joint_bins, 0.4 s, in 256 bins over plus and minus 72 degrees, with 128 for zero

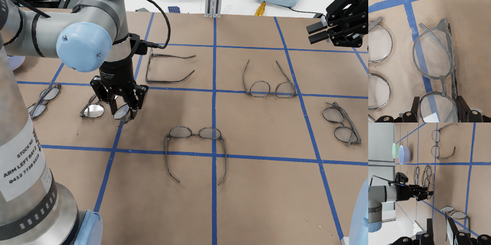R joints 66 -88 114 -77 -36 -48, 462 -192 245, -1 89 -45, 6 -45 -89, 20. L joints -91 -97 -132 -41 90 12, 410 231 35, 0 0 -100, -22 -97 0, 48. Camera -134 47 572, 69 4 -72, 6 -100 1

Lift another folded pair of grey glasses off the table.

128 128 128 128 128 128 58 130 131 136 116 115 89 22
